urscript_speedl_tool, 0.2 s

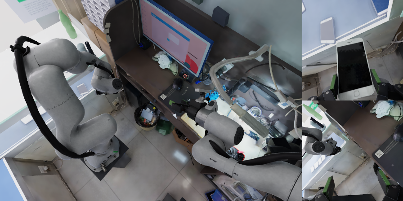R 132 748 331, -56 52 64, 80 53 27, 88. L -387 1074 559, -54 80 26, 78 36 52, 69. Camera 1176, 0 91 41, 100 0 0

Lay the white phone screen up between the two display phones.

speedl(in_tool([0.000, 0.000, 0.000, 0.00, 0.00, 0.00]), a=5) # right
rq_move(1) # right
speedl(in_tool([0.035, 0.025, 0.118, -0.44, 0.40, -0.64]), a=5) # left
rq_move(173) # left
